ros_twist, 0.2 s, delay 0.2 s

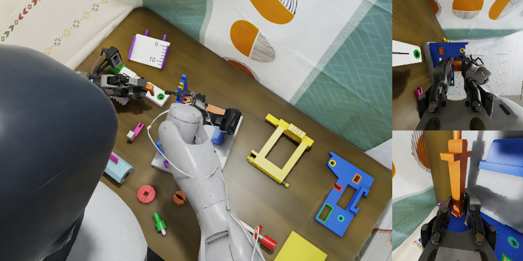R 494 33 61, 60 13 -79, -77 -17 -61, 25. L 434 189 124, 57 -82 0, 0 0 100, 18. Camera 113 -203 1105, 28 19 -94, 55 -83 0

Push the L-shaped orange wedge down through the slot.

right_twist: {linear: {x: -0.004, y: 0.027, z: -0.001}, angular: {x: 0.02, y: 0.04, z: 0.01}}
right_gripper: {position: 0.000}
left_twist: {linear: {x: 0.000, y: 0.000, z: 0.000}, angular: {x: 0.00, y: 0.00, z: 0.00}}
left_gripper: {position: 0.000}
